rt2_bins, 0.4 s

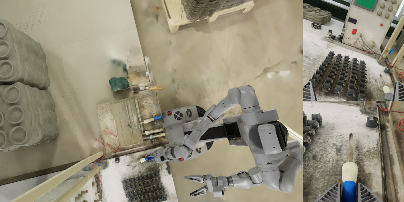R 585 56 10, 75 9 -65, 13 -99 0, 23. L 364 253 184, 95 -1 -33, 10 -94 32, 119. Camera 523 -195 1444, -4 -11 -99, -97 23 2

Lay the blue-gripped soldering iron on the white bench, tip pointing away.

0 128 128 125 128 128 128 255 128 128 128 128 128 128 3
